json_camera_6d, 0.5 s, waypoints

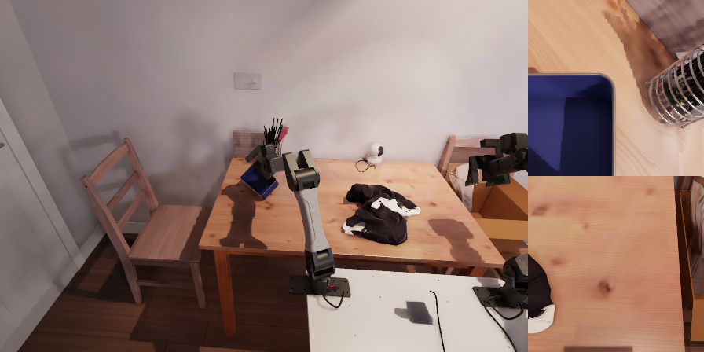R 811 33 1076, 3 18 98, 100 3 -4, 74. L 23 -8 1390, -20 1 98, 69 -71 15, 1. Camera 852, 0 -83 -55
{"right": {"position": [0.811, 0.033, 1.076], "rotation": [0.033, -0.983, 0.178, 0.999, 0.027, -0.036], "gripper": 0.074}, "left": {"position": [0.023, -0.008, 1.390], "rotation": [-0.698, -0.703, -0.136, 0.687, -0.711, 0.150], "gripper": 0.001}}

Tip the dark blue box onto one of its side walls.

{"right": {"position": [0.811, 0.033, 1.076], "rotation": [0.033, -0.983, 0.180, 0.999, 0.027, -0.036], "gripper": 0.074}, "left": {"position": [0.017, -0.041, 1.349], "rotation": [-0.891, -0.342, -0.298, 0.402, -0.899, -0.171], "gripper": 0.000}}
